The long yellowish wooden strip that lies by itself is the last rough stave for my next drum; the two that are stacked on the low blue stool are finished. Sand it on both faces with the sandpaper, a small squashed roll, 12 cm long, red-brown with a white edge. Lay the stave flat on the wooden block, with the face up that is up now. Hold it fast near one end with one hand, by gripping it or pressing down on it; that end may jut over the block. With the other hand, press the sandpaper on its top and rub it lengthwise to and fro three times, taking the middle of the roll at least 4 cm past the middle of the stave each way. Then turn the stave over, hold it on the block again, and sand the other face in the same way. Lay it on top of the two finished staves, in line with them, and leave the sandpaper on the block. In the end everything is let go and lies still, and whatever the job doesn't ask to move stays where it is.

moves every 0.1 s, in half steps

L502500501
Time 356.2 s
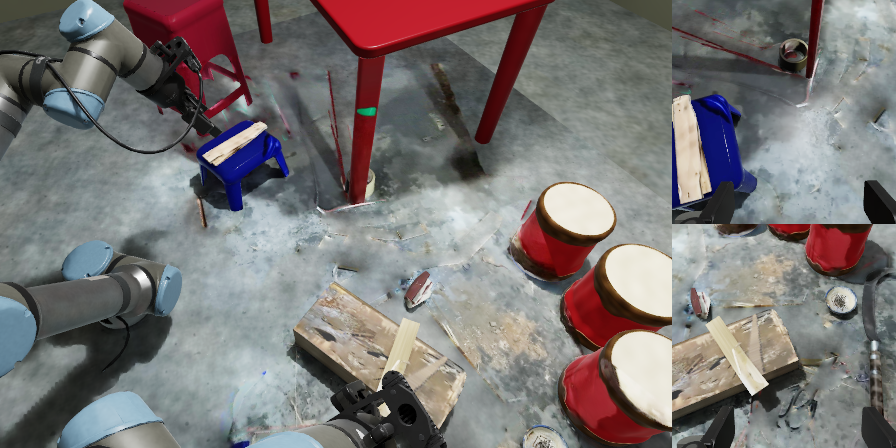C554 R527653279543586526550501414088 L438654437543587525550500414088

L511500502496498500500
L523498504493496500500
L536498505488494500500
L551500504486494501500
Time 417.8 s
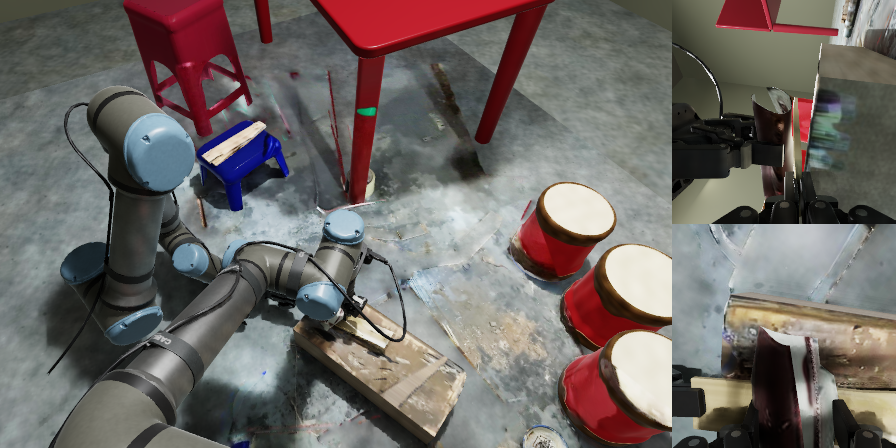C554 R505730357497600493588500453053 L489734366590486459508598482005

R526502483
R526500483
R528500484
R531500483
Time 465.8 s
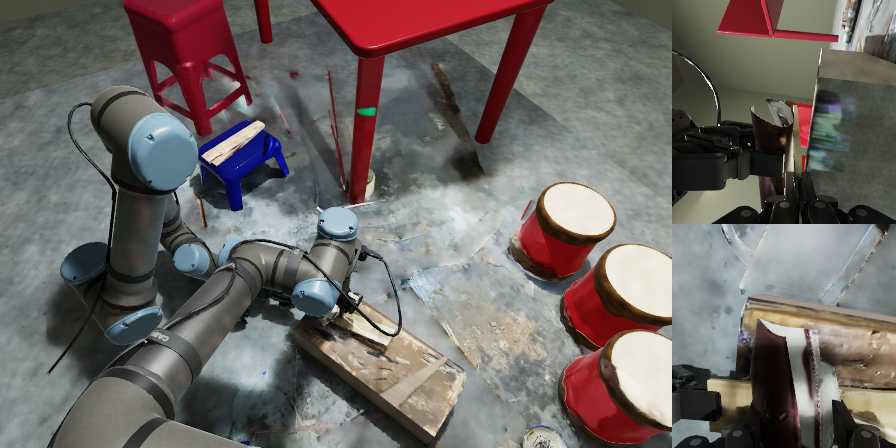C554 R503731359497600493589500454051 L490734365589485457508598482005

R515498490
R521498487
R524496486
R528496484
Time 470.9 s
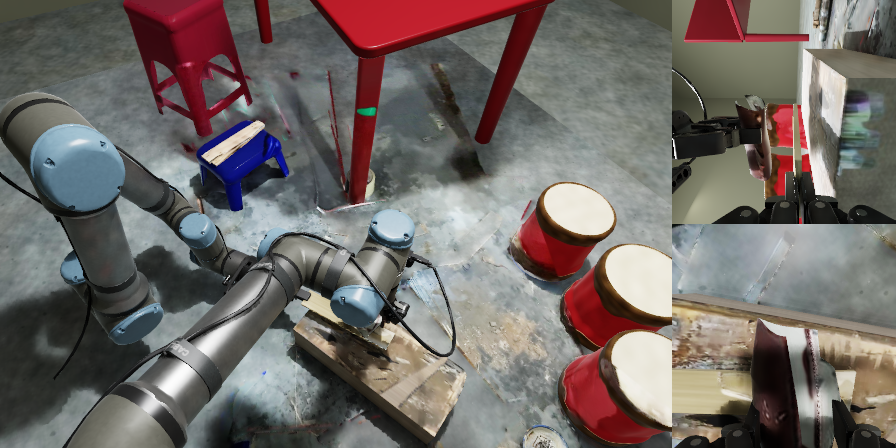C554 R526717347498600494589500455051 L489727365589499455500600499005

R500482504505498499490 L502492501466500519495
R501492505506496497490 L502498501421500540496
R502498504505496499490 L502498501392500555496
L502498501392500555496
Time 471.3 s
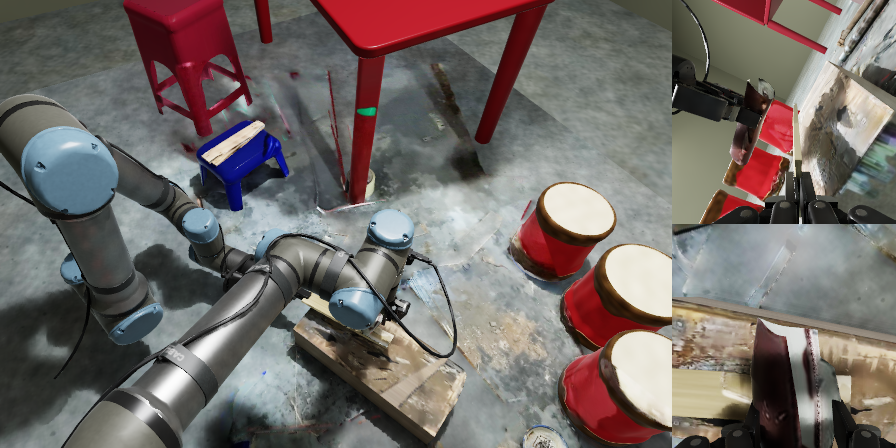C554 R526716348499600497590500456051 L490727365589500455476585453005

L502498501393500553496
R499498502 L502498501393500553496
R499498502 L500498500393500553496
L500498500392500555495
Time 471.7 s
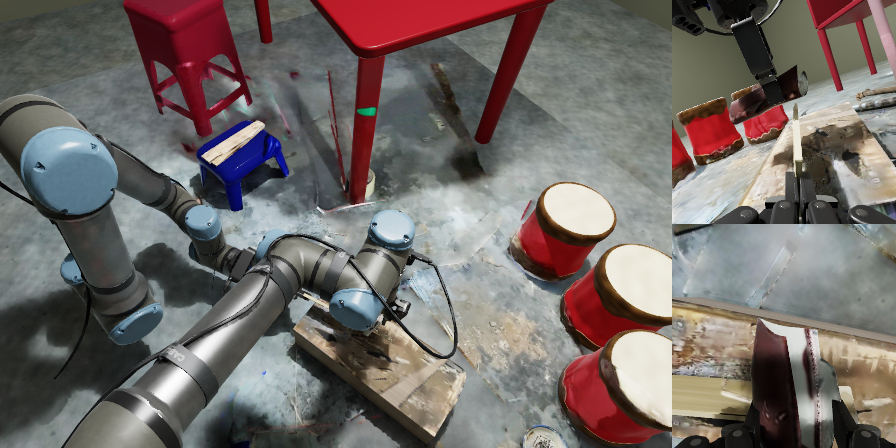C554 R526716348499600497590500457051 L490726365589500455456523413005

L501498503392500555496
L501498503392500555496
L501500503393500553496
L502500501393500553496
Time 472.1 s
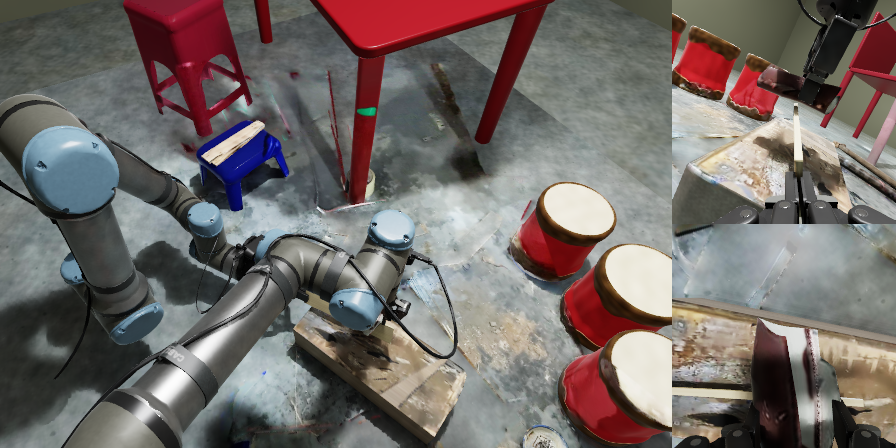C554 R526716348499600497590500457051 L489726365589500455459456420005

R499508502 L502500501393500553496
R499516502 L502500501392500555496
R500522500 L502500501392500555496
R498524499 L501500503393500556496
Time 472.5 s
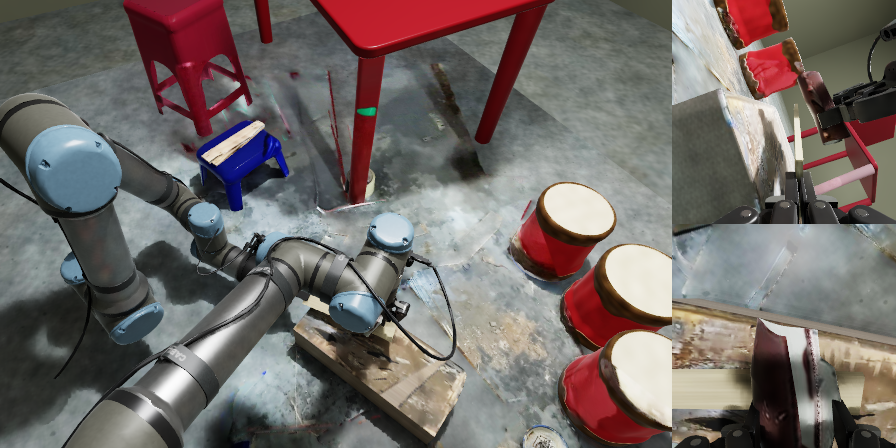C554 R526718348499600498590500457051 L490726365589500455489403479005

R500524500 L501506503433500535496
R500524500 L501514503473500514496
R500518500 L502514501
R498516499 L500514500
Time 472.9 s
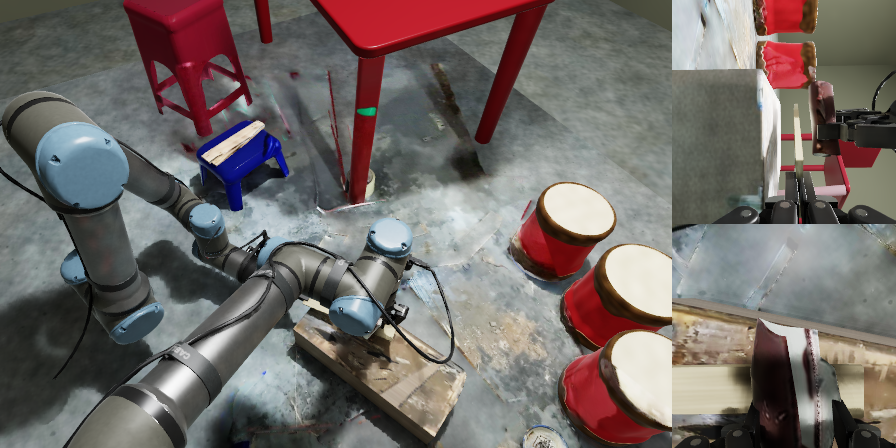C554 R526721348499600498590500457051 L490728365589500455500400500005

R500516500 L500514500
R500518500 L500514500
R500516500 L502512501
R500516500 L500512500
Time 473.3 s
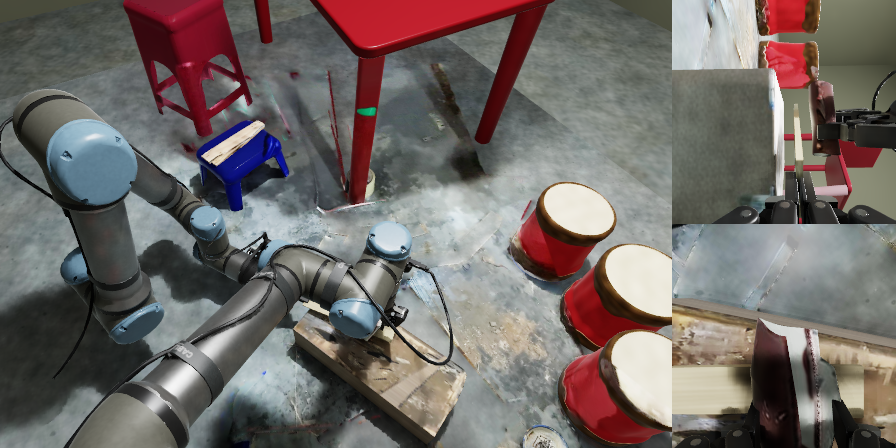C554 R526723348499600498590500457051 L490731365589500455500400500005

R500516500 L500512500
R500514500 L500510500
R500512500 L502508501495500497496
R500512500 L502506501491500495496
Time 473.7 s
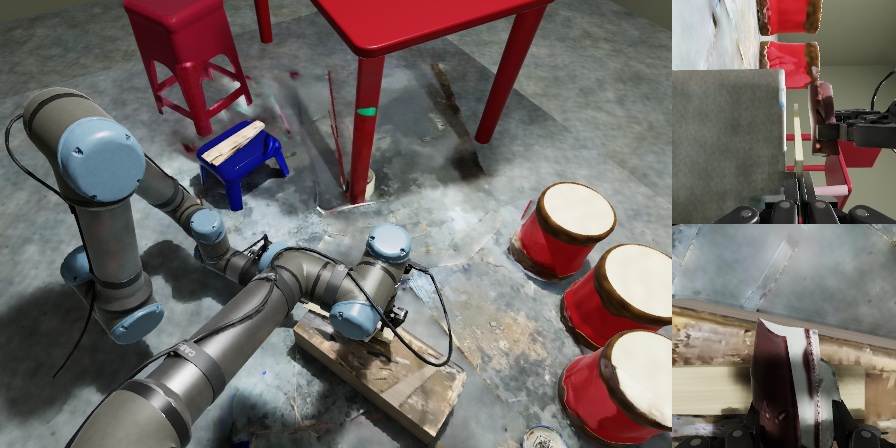C554 R526725348499600498590500457051 L490733365589499455499400501005

R500512500 L500504500489500496496
R498510499 L500502500493500496496
R500510500 L500502500493500496496
R500510500 L500502500493498496496
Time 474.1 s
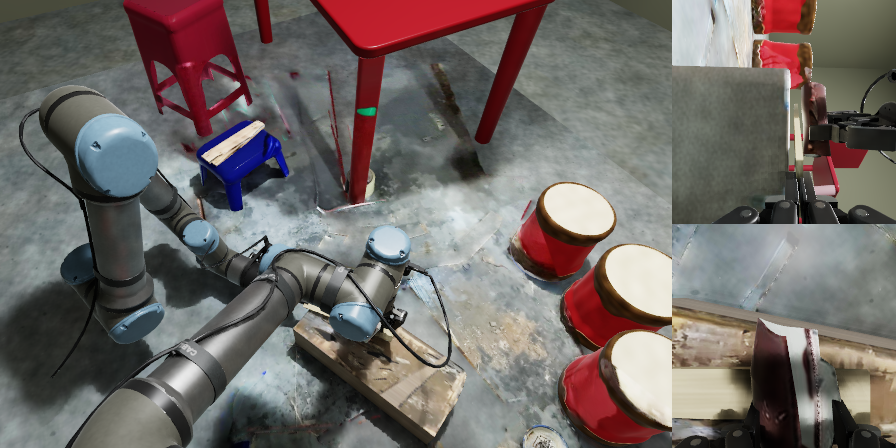C554 R526727348499600498590500457051 L490733365589494455496400507005

R500508500 L500502500494498499496
R498508499 L500500500494500499496
R500508500 L500500500495500497496
R500508500 L500502500493500496496
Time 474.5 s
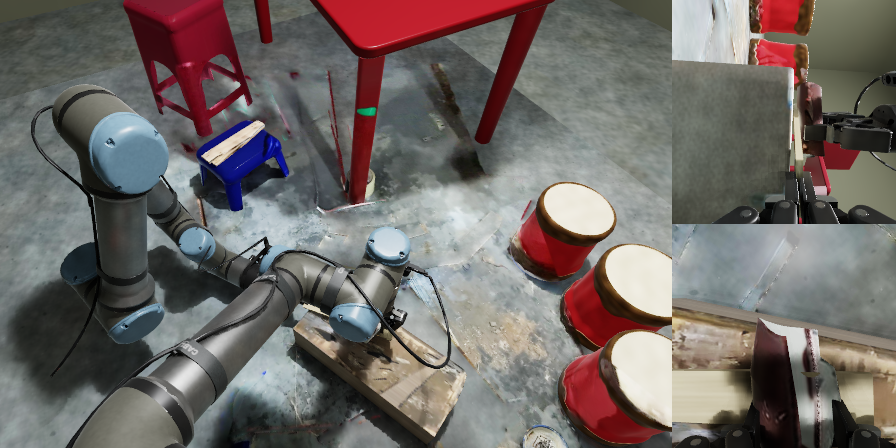C554 R526727348499600498590500457051 L490733365589491456495401511005

R500508500 L502502501493498496496
R500510500 L502500501492500498496
R500510500 L500500500492500498496
R498510499 L500500500493500496496
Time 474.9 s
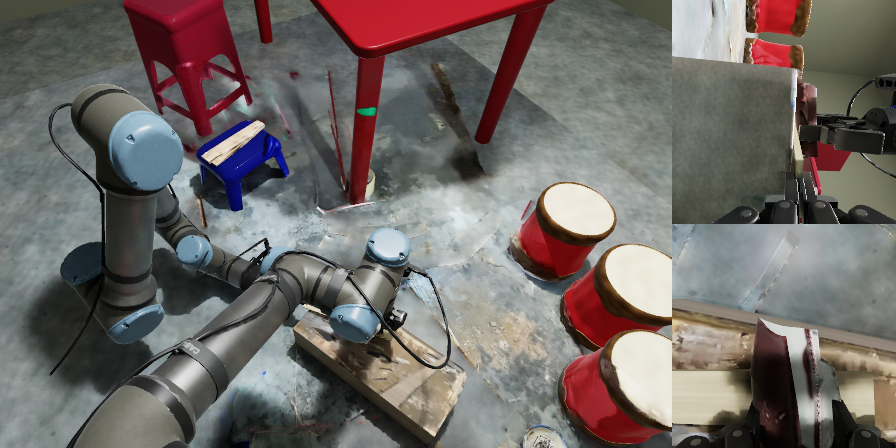C554 R526728348499600498590500457051 L490734365589487456493401515005

R499508497 L500502500493498496496
R499508497
R501506498
R500506500
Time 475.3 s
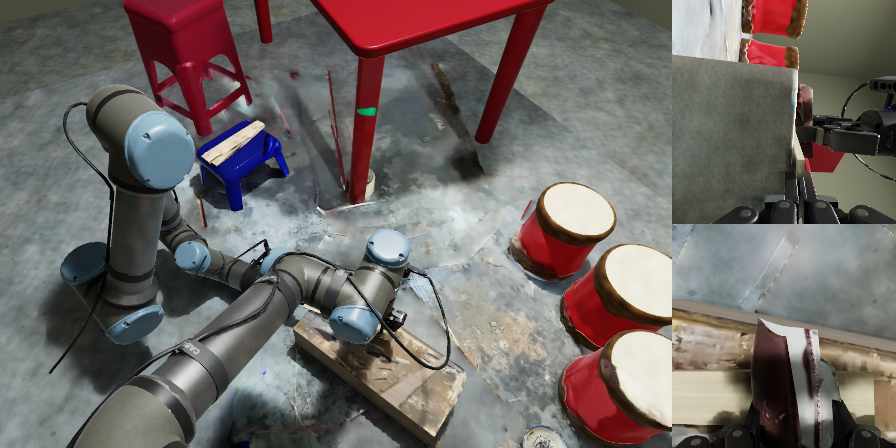C554 R526729348499600498590500457051 L490734365589485457492402517006

R500504500
R500504500
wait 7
R490500506
R479500513
R471502518
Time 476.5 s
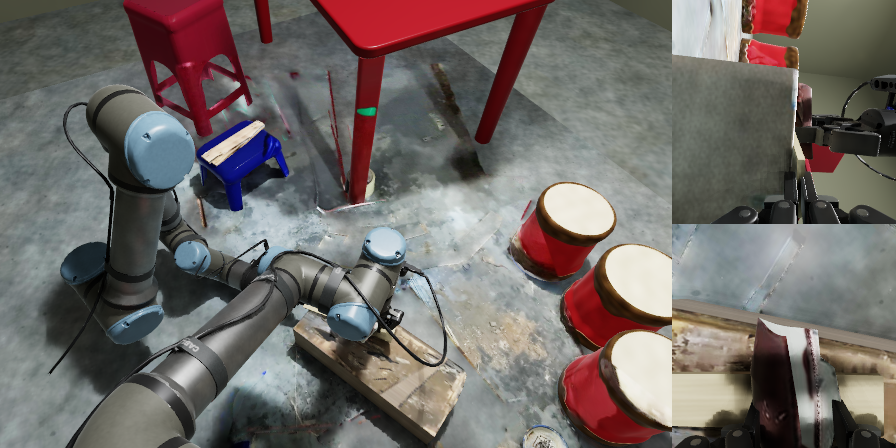C554 R524730350499600497590500457051 L490734365589485457492402517006

R471500518
R473500519
R473498519
R472500516
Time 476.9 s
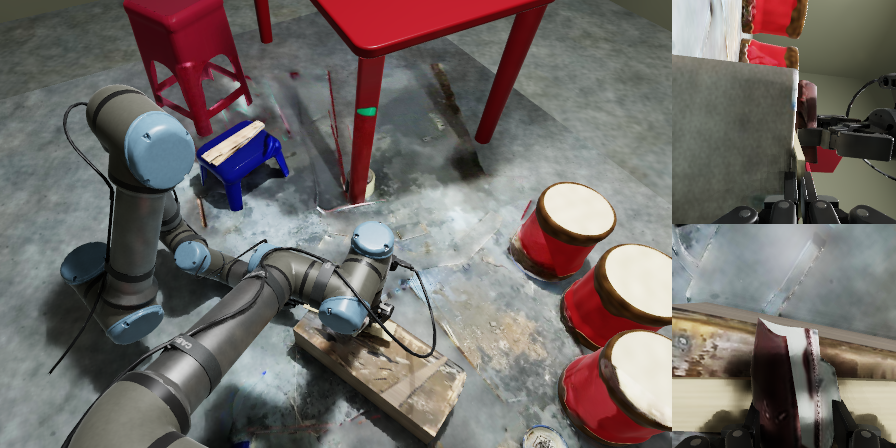C554 R519730353499600497590500457051 L490734365589485457492402517006

R470502515
R470502512
R471500513
R473500510
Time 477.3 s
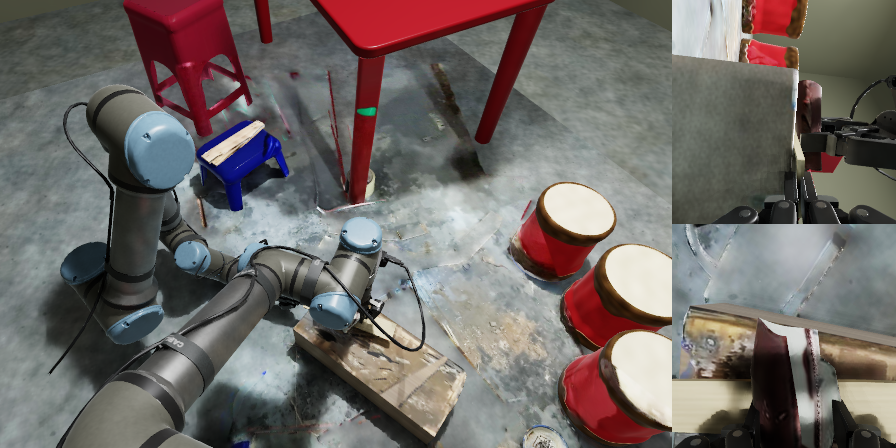C554 R514730356499600497590500457051 L490734365589485457492402517006

R479500508
R480502507
R482502508
R482502508
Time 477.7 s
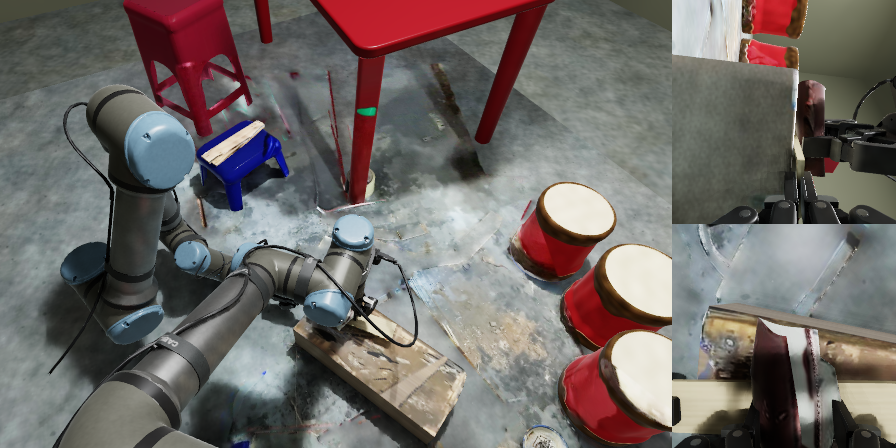C554 R511730357499600497590500457051 L490734365589485457492402518006

R484500507
R485500505
R485500505
R489502503
